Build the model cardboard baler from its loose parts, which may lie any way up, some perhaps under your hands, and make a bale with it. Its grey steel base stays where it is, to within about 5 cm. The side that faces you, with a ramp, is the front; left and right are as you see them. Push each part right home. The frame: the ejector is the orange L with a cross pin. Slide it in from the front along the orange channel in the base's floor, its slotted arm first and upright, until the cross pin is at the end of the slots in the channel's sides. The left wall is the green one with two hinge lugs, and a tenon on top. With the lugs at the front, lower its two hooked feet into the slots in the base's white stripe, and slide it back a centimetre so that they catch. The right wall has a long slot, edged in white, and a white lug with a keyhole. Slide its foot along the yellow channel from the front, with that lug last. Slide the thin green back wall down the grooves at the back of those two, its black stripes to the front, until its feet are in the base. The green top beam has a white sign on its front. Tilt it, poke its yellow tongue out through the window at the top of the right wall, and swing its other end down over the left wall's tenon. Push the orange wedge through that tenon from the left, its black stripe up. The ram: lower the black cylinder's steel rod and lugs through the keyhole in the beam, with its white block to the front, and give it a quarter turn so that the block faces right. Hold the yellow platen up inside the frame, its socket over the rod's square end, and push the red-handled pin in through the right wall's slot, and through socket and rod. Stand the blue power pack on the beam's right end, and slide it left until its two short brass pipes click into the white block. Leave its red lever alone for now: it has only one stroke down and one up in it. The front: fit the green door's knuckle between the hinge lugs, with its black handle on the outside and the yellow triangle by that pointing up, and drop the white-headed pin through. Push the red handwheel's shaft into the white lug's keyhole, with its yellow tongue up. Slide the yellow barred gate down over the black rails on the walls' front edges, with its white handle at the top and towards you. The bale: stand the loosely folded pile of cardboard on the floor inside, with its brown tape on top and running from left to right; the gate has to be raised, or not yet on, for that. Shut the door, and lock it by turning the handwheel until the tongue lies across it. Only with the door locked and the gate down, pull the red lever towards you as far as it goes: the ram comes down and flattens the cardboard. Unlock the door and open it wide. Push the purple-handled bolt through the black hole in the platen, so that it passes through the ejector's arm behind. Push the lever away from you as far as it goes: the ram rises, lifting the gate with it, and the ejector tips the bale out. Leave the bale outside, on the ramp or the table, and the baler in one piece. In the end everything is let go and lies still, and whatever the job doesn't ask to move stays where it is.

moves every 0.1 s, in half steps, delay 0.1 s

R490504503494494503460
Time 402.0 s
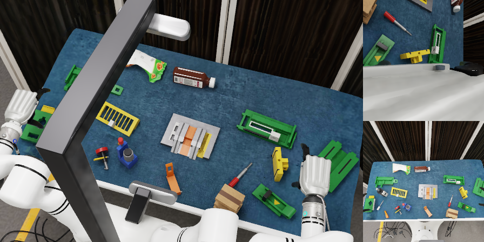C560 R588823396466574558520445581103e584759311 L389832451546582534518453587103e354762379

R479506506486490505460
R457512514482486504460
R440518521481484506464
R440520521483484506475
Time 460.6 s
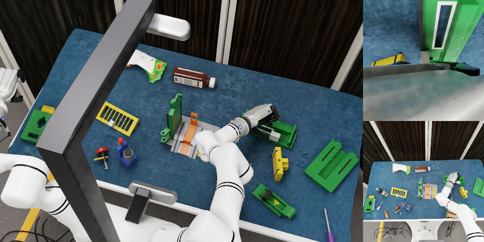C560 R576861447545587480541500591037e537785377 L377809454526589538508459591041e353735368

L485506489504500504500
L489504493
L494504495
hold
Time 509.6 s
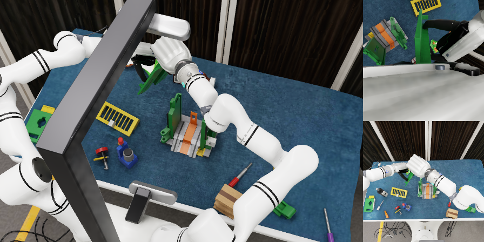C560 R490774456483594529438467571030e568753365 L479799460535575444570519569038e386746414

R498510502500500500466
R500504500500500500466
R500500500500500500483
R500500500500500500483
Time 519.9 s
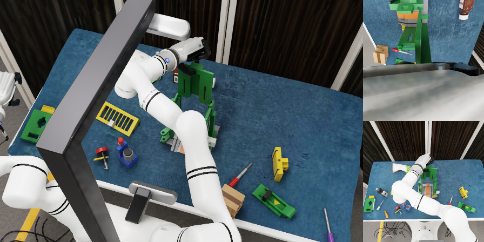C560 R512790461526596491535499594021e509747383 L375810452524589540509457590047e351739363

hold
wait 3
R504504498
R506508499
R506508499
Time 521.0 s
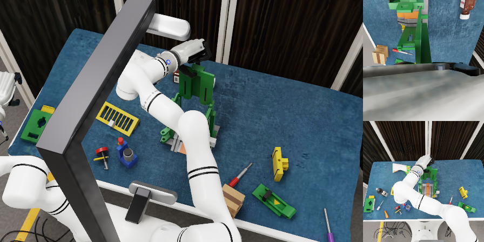C560 R513792460526596490535500593021e510747384 L375810452524589540509457590047e351739363

R500506500
R500506500
R500506500
R500504500
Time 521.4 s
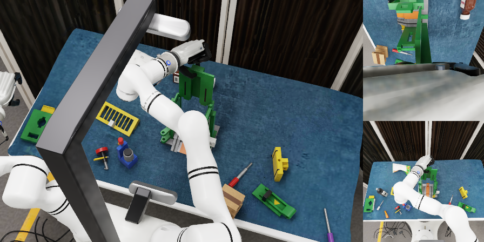C560 R513793460526596490536499593021e510748384 L375810452524589540509457590047e351739363

R500506500
R500506500
R500506500
R500506500
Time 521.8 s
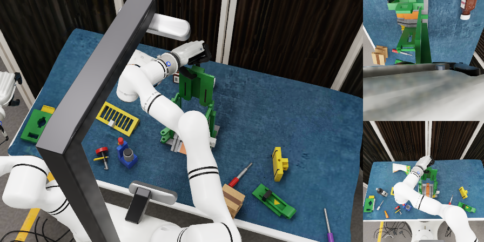C560 R513793460527596491536499593021e510748384 L375810452524589540509457590047e351739363

R500508500
R500506500
hold
hold
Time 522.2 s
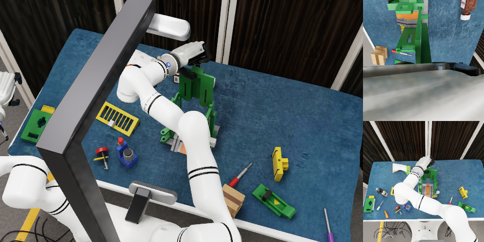C560 R513794461527596491535499594021e510749384 L375810452524589540509457590047e351739363

hold
R500502500500500498490
hold
R500506502
R500510500
R500510500
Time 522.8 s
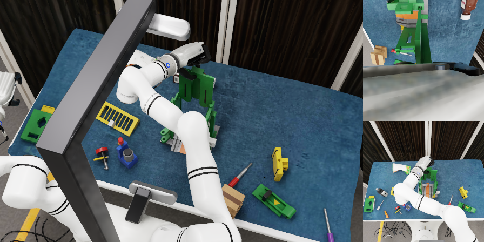C560 R513795461527596491535499594021e510749384 L375810452524589540509457590047e351739363

R502510500
R502512500
R500510500
R500508500
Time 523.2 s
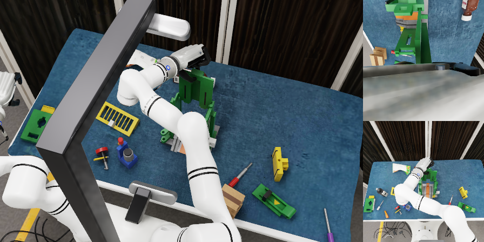C560 R513798461527596491535499594021e510751384 L375810452524589540509457590047e351739363

R500510502
R502510500
R502510500
R502510500
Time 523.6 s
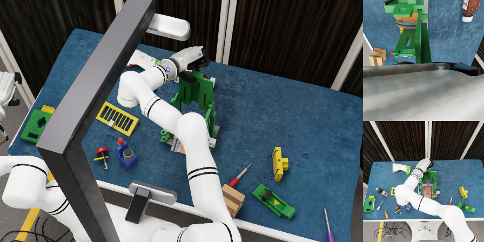C560 R513800461527596491535499594021e510752384 L375810452524589540509457590047e351739363

R502508500
hold
hold
hold
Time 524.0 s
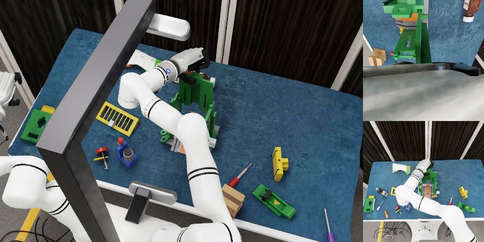C560 R513802460527596490535499594021e510753384 L375810452524589540509457590047e351739363

hold
R500500502
R500502502
R500508500
R500512500
R500510500
R500510500
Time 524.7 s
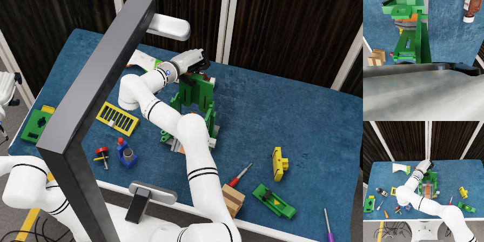C560 R513803460527596491535499594021e510754384 L375810452524589540509457590047e351739363

R500512502
R500510502
R502510500
R502512500
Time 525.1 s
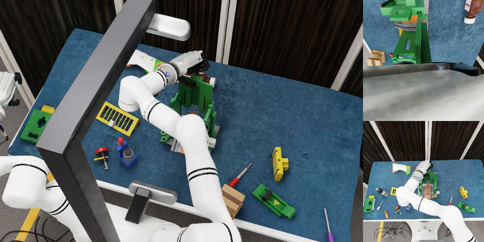C560 R513805461527596491535499594021e509755384 L375810452524589540509457590047e351739363

R502510500
R500510500
R500512500
R500510500
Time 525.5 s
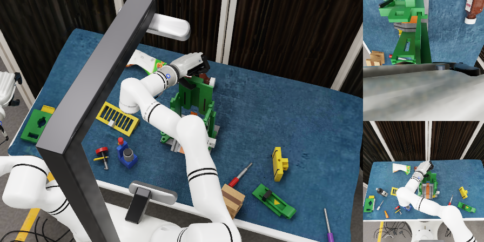C560 R513808461527596491535499594021e509756384 L375810452524589540509457590047e351739363

R502504500
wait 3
R500500500
R500502500
R500508500
R500512500
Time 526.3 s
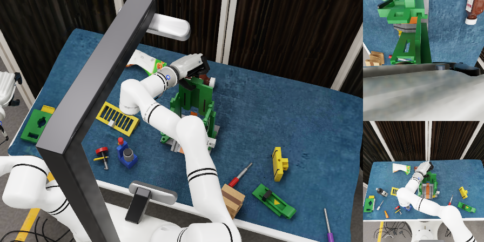C560 R513809461527596491535499594021e509757384 L375810452524589540509457590047e351739363

R502512500
R502514500
R500516500
R500512500
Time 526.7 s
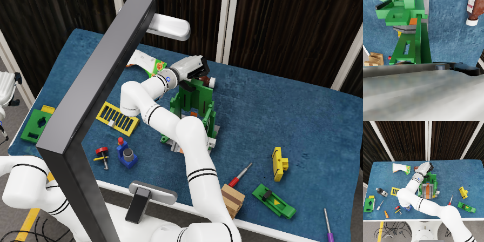C560 R513811461527596491535499594021e509758384 L375810452524589540509457590047e351739363

R500512500
R502514500
R502514500
R502514500
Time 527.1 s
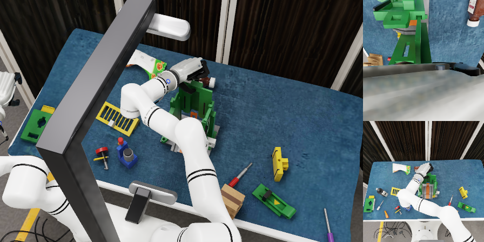C560 R513814461527596491535499594021e509760384 L375810452524589540509457590047e351739363

R500516500
R500514500
R500514500
R502514500
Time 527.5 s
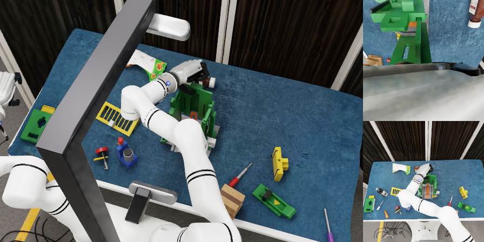C560 R513816461528596491535499594021e508762384 L375810452524589540509457590047e351739363

R502514500
R500514500
R500514500
R500514500
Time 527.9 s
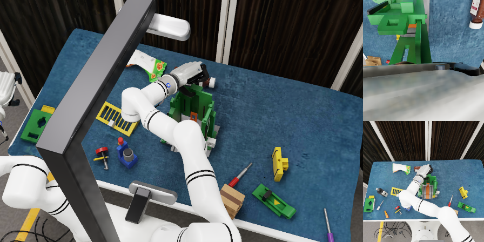C560 R513819461528596491535499594021e508763384 L375810452524589540509457590047e351739363

R502514500
R502514500
R500512500
R500514500
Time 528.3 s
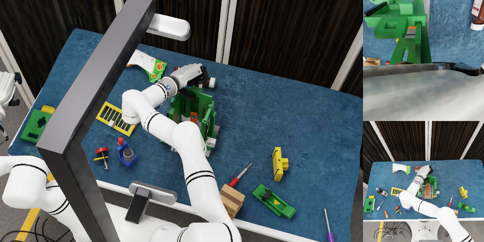C560 R513821461528596491535499594021e507764384 L375810452524589540509457590047e351739363

R500516500
R500500500
R500500500
hold
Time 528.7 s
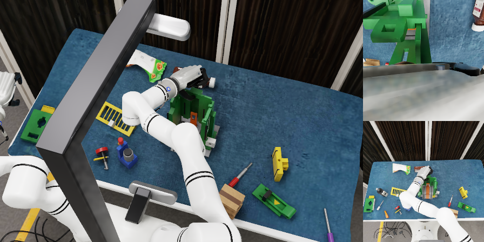C560 R513823461528596491535499594021e507766383 L375810452524589540509457590047e351739363

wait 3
R500502500
R500508500
R500514500
R500512500
R500510500
R500512500
